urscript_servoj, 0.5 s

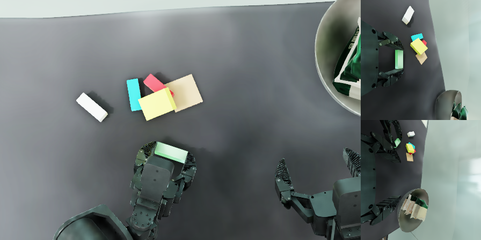R joints 59 -13 -4 -144 -9 25 -2, 268 -235 210, 81 9 -58, 13 -99 2, 105. L joints 4 28 -56 -99 33 15 35, 303 18 34, 69 -27 -67, -36 -93 0, 66. Camera 153 6 1215, 18 -1 -98, -5 -100 0
servoj([1.0317, -0.2297, -0.0632, -2.5176, -0.1604, 0.4374, -0.0307]) # right
rq_move(0) # right
servoj([0.0685, 0.4951, -0.9744, -1.7241, 0.5672, 0.2640, 0.6181]) # left
rq_move(94) # left

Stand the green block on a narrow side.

servoj([0.0234, 0.4023, -0.7472, -1.8539, 0.9220, 0.7491, 0.8597]) # left
rq_move(119) # left
